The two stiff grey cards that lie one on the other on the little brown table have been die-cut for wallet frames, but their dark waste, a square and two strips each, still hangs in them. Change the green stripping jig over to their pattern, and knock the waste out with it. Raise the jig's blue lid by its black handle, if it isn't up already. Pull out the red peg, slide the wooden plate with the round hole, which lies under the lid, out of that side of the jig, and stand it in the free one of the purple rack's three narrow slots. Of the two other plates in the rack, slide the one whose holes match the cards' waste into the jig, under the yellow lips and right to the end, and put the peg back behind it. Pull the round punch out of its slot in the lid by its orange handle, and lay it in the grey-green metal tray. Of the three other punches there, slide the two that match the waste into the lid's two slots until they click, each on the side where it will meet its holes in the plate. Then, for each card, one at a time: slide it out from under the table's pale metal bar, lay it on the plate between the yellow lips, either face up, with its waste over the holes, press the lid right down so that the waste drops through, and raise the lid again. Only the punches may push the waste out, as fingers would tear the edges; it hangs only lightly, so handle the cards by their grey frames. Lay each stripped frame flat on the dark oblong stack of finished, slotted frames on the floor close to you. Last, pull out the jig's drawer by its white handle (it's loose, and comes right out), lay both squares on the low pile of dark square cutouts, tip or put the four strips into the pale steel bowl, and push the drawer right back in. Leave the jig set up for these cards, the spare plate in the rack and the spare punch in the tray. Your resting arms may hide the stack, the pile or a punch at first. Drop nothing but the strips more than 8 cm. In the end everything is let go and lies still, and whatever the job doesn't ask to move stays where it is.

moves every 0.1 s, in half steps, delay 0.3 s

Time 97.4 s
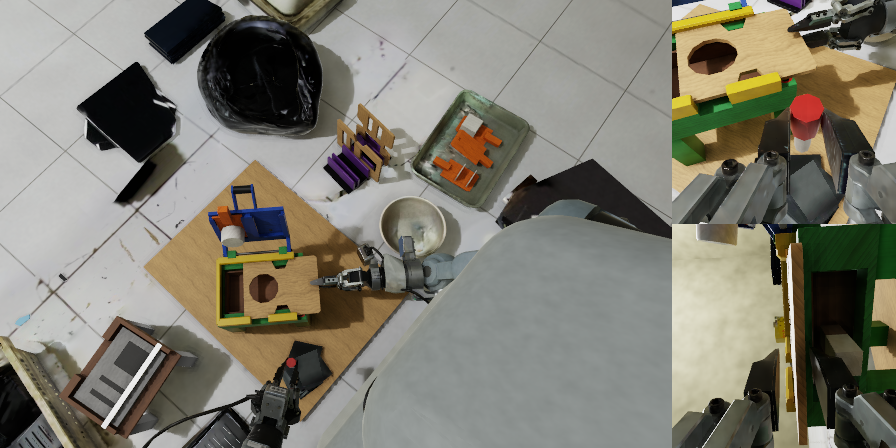C572 R486759297400499492499600501022e615688295 L479739256520557580597499477019e490654119

R500502500500500500488
R500502500500500500495
R500500500500500500495
R500500500500500500495
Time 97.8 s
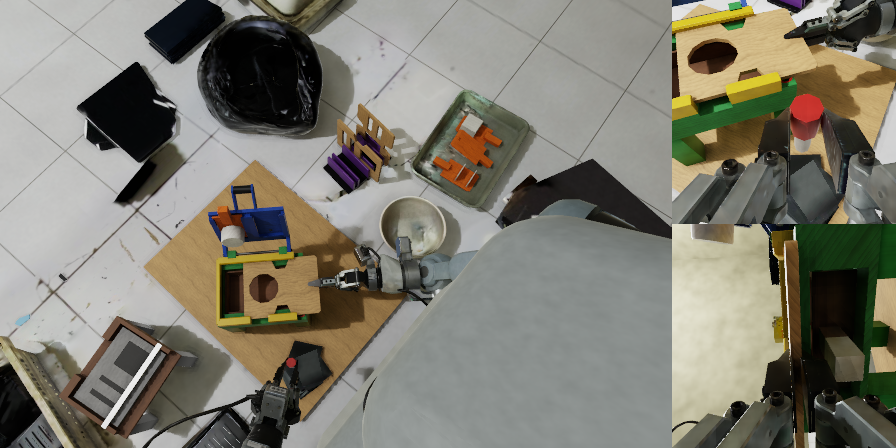C572 R485760297400500492500600500006e615688295 L479739256520557580597499477019e490654119

hold
R530500503
R559500506
R563502505
R562500506
R569500508
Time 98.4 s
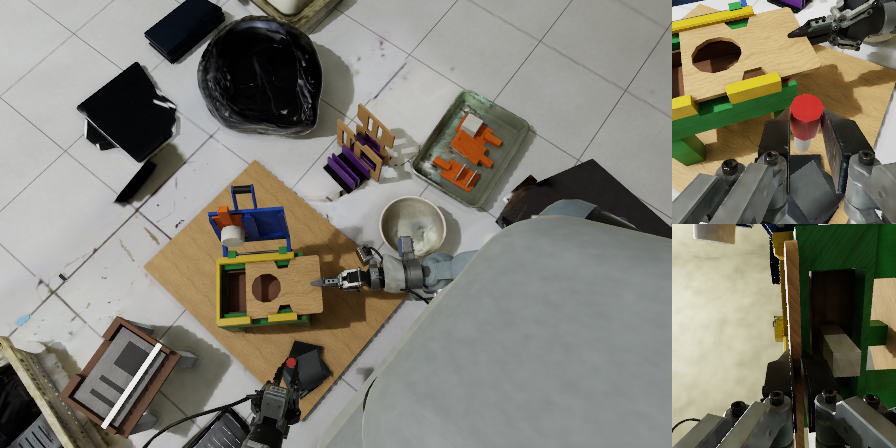C572 R490760298400500491499600501006e617687296 L479739256520557580597499477019e490654119

R563500508
R563500508
R569500508
R559502509
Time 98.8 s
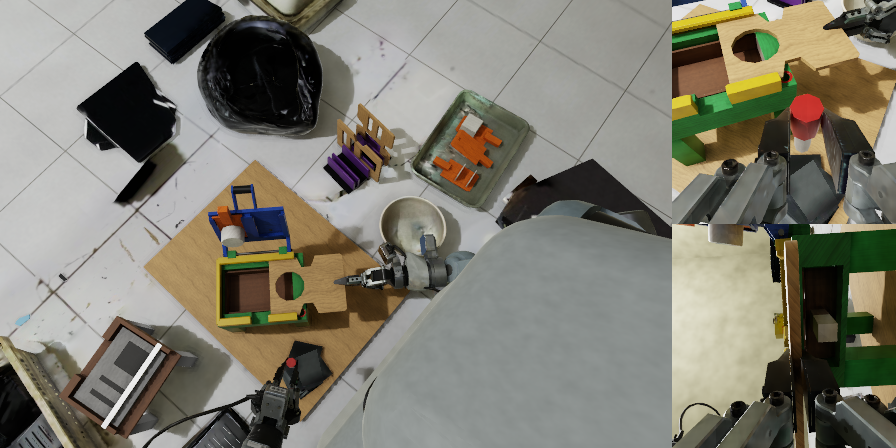C572 R503760298400500491500600500006e622682297 L479739256520557580597499477019e490654119

R553496509
R556488509
R552480507
R538472506500500497495e533462500
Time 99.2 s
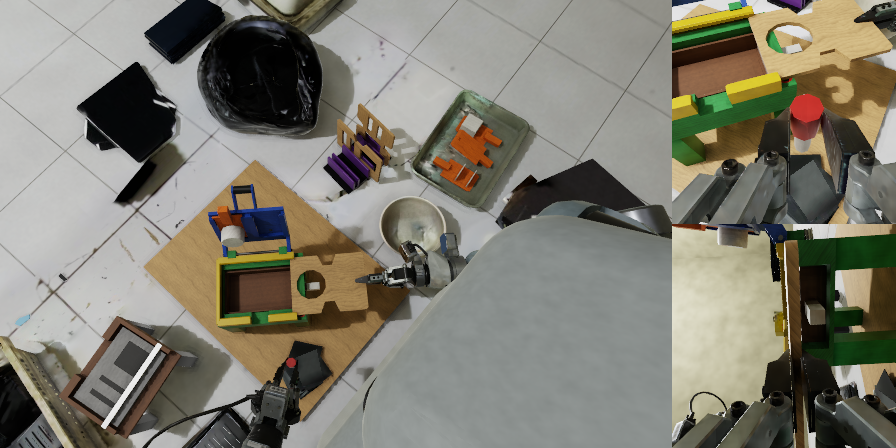C572 R514759300400500491500600500006e627677298 L479739256520557580597499477019e490654119

R521450511505498490495e546436515
R512432516508496485495
R502400520508492482495
R496384517510490478495
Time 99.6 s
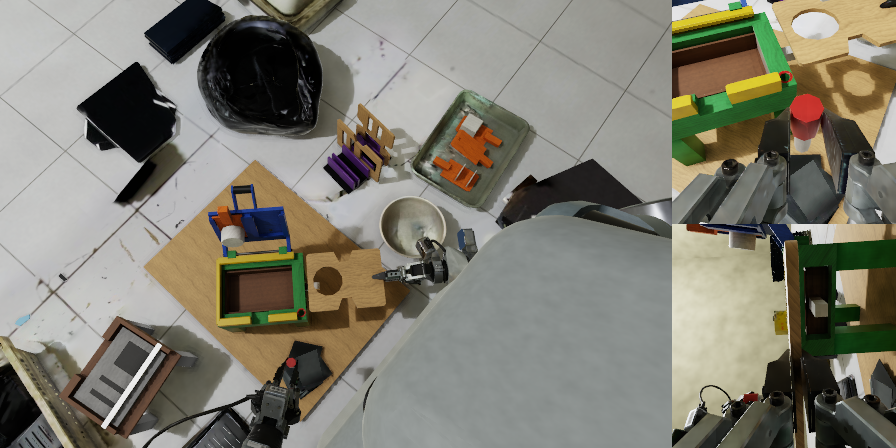C572 R523755301401505491505600502006e634667302 L479739256520557580597499477019e490654119

R491380516511488477495
R489386512508488476495
R495412521508488479495e375326690
R492454500505488485495e367390649
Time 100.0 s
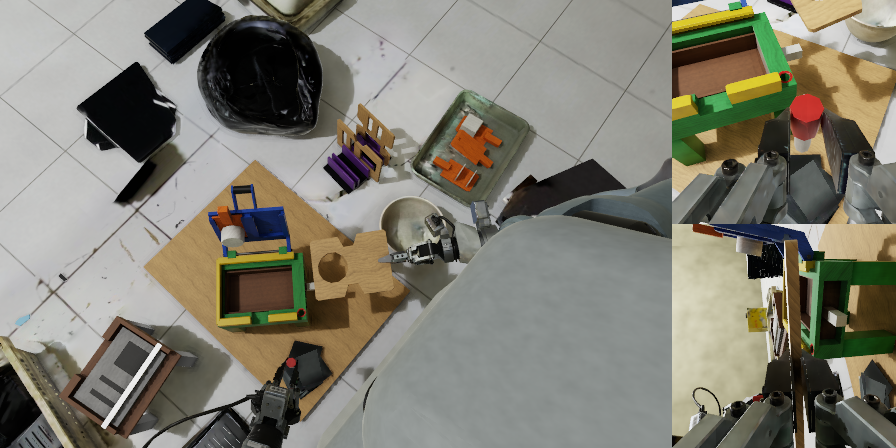C572 R524736308404524487522597511006e636640320 L479739256520557580597499477019e490654119

R495470497504488480495
R497476497501494486495
R495480515508486479495
R495480545510490469495
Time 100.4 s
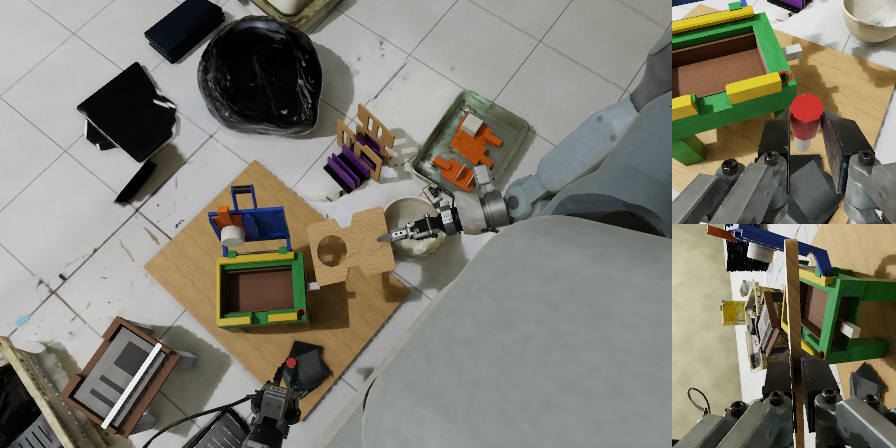C572 R522723314408537485535592518006e615611348 L479739256520557580597499477019e490654119

R481478563514486471495
R484488563513488470495
R489494539509494484495e473444484
R485498537509492486495e491458484
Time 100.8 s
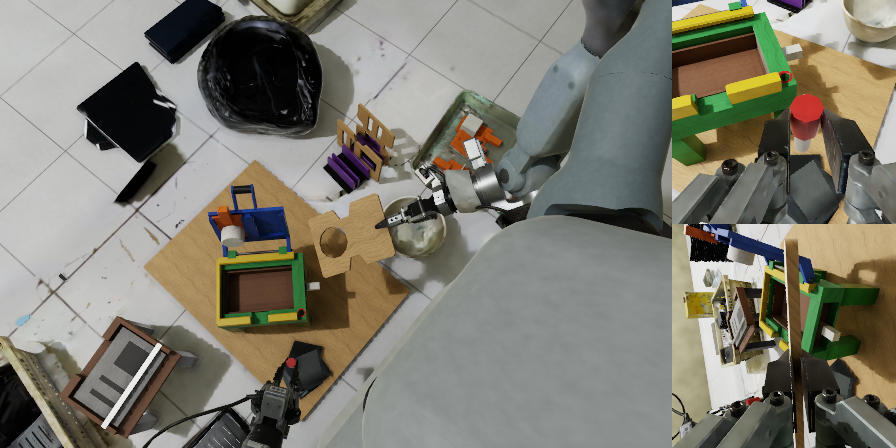C572 R520720322419555480549582528006e589593357 L479739256520557580597499477019e490654119

R487510552510492475495
R479502551511492482495
R480506547509492484495e492476488
R484518557511492477495e495482491
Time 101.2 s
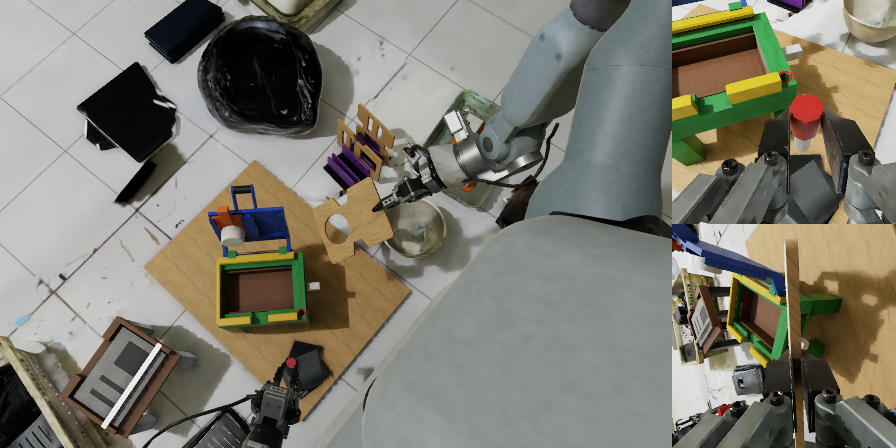C572 R519721332431570481561570536006e580581355 L479739256520557580597499477019e490654119

R476508557511492485495
R476512554509492484495
R482524561510492478495e477502502
R481520554511492482495e494508505
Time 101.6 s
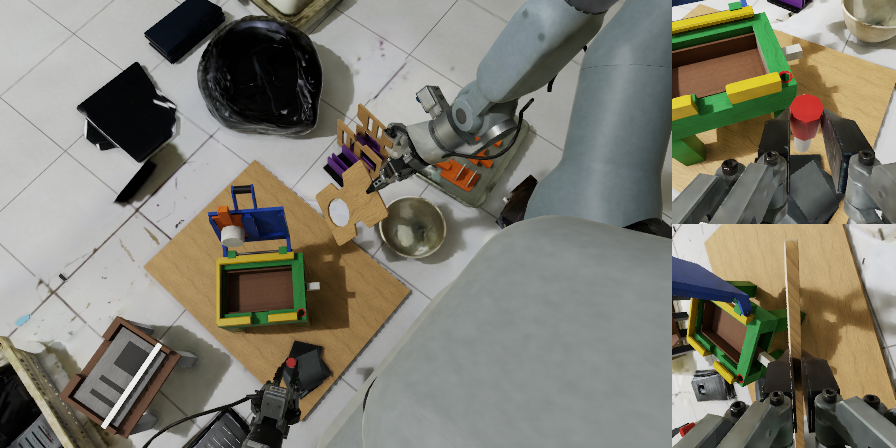C572 R516724342442580482568559544006e575575353 L479739256520557580597499477019e490654119

R478520557511492482495
R480526558510490478495
R480522556510492481495e477518510
R481524554510492481495e488526514
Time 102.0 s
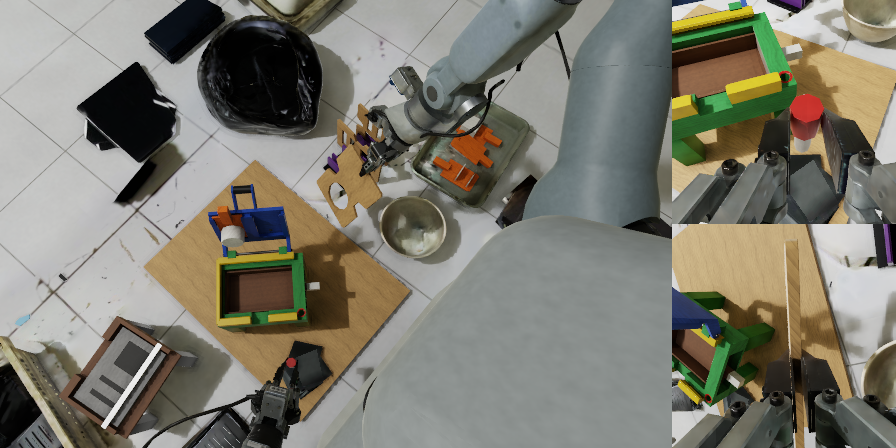C572 R514729353457589485574544551006e571575353 L479739256520557580597499477019e490654119

R477526561510492481495
R476522557511492482495
R480524556511492479495e461530511
R483528559508492476495e463538512
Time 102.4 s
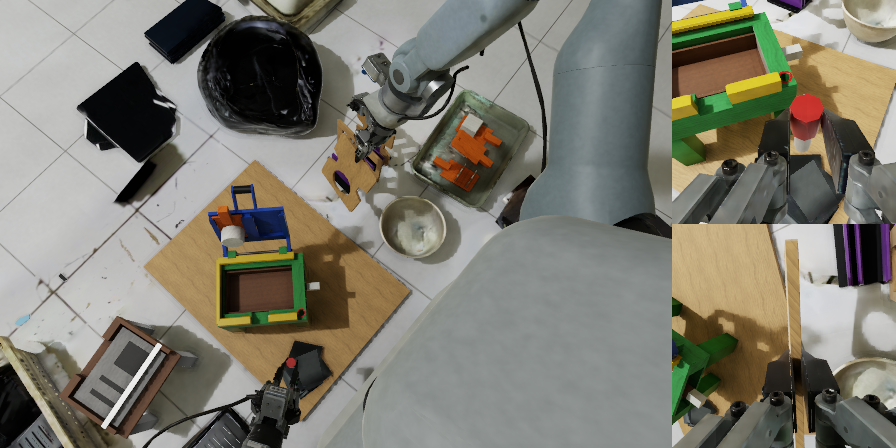C572 R511734366472596490576528558006e563579355 L479739256520557580597499477019e490654119

R477524555508494482495
R479524548508494485495
R487524539506494486495
R490522533506494489495e480534507
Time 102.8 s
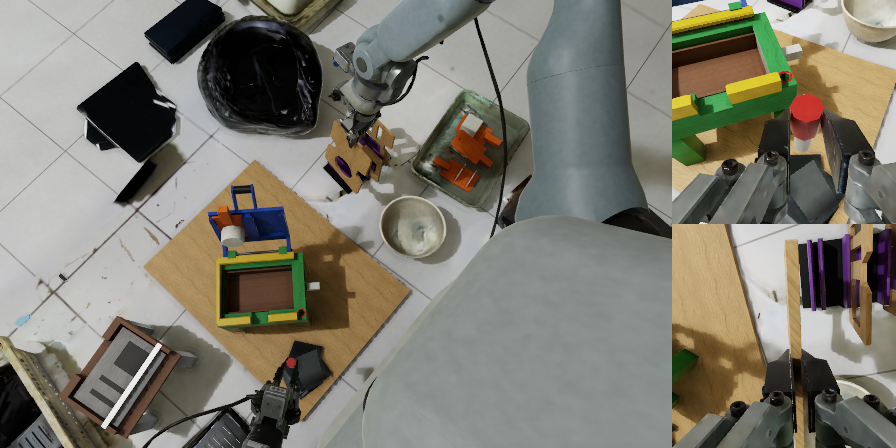C572 R508738377488599495576512564006e553584356 L479739256520557580597499477019e490654119

R490518525505496490495e494530508
R489518512
R491518505
R496518501
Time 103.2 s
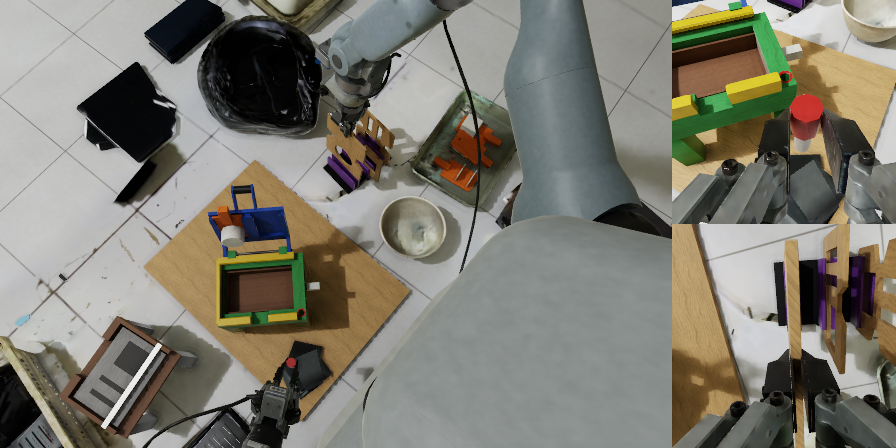C572 R507743384498600500574502567006e546589357 L479739256520557580597499477019e490654119

R496518501501500499495
R494516500e508522509
R496516498e514524509
R496514498499500499495
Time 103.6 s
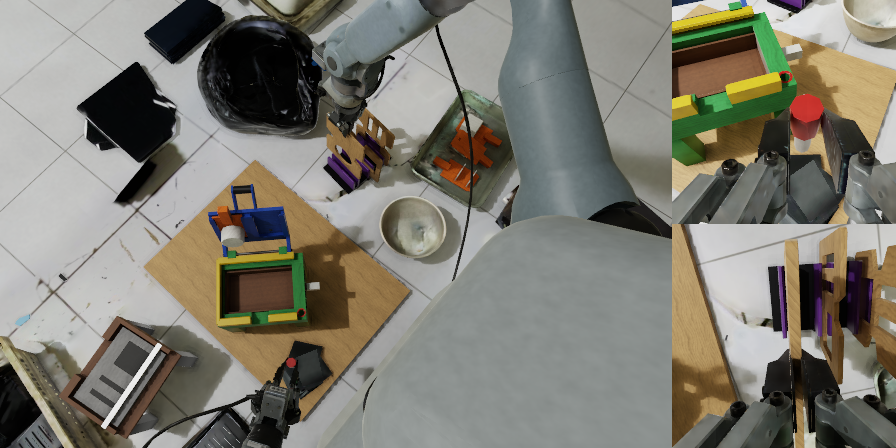C572 R506746386498600500574501567006e546593358 L479739256520557580597499477019e490654119

R496508498
R496504498
R497502497
R497502497
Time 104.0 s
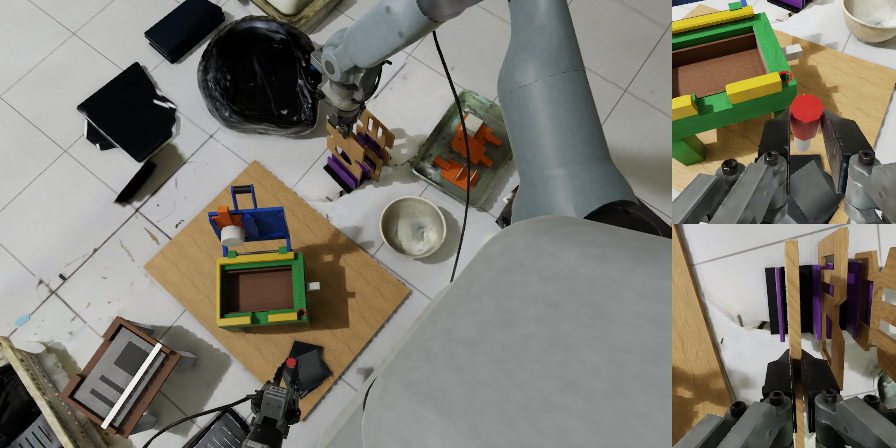C572 R506748386500600501574500567006e546596359 L479739256520557580597499477019e490654119

R497502497
R497502497
hold
hold
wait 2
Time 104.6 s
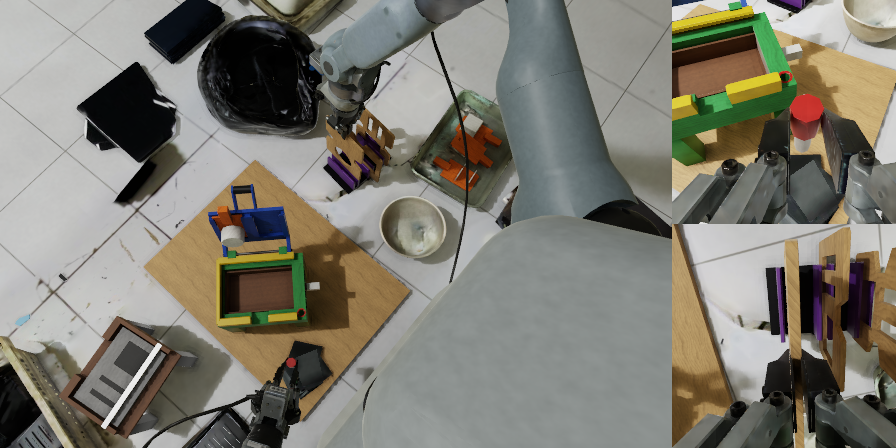C572 R506748385500600500574500567006e545597359 L479739256520557580597499477019e490654119

R500518497497498500495
R500536494
R502542496
R501536499
R499528501e508532509
R500522500e514528509
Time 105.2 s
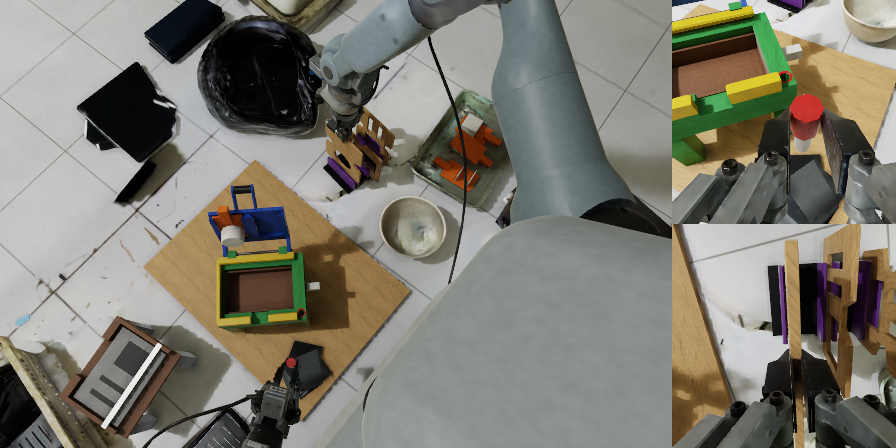C572 R506754385500600499574501567006e545601360 L479739256520557580597499477019e490654119

R499518499
R500516500
R499514501
R499514501
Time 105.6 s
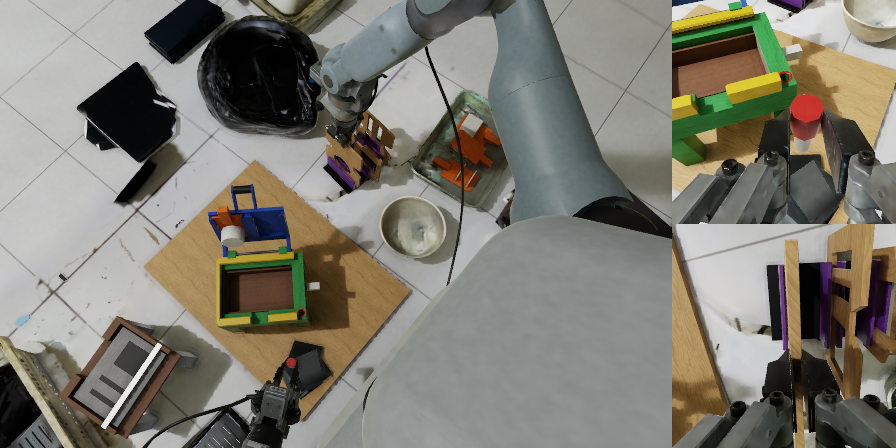C572 R506759385500600499574501568006e545606360 L479739256520557580597499477019e490654119

R500514500e508520503
R500512500e512516505
R500506500499500499529
R500502500499500499529
